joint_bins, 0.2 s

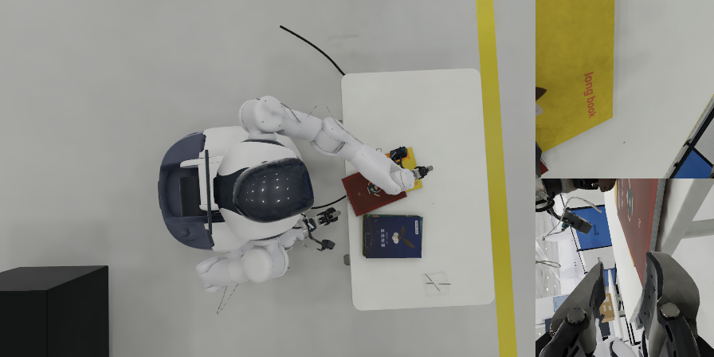R joints -142 -74 75 -123 -3 -5 -2, 295 -100 59, 92 34 -20, -19 -7 -98, 25. L joints 37 -101 -41 -35 -81 25 59, 633 56 45, 56 18 -81, 76 26 59, 126. Camera 2 -28 2010, 1 4 -100, 100 -3 1

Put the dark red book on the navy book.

128 128 128 128 128 128 128 47 132 129 127 119 126 128 135 254
